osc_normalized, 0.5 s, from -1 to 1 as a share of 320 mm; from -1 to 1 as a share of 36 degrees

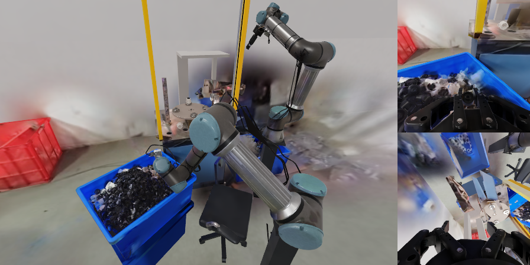R 259 -721 1181, 49 -1 -87, 0 100 -1, 88. L 715 105 578, 38 -65 -66, -86 -51 0, 28. Camera 292 887 1325, 19 -84 -51, -98 -22 0

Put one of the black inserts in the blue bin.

[0.000, 0.000, 0.000, 0.000, 0.000, 0.000, -1.00, -0.001, 0.003, 0.005, 0.000, 0.000, 0.000, -0.07]
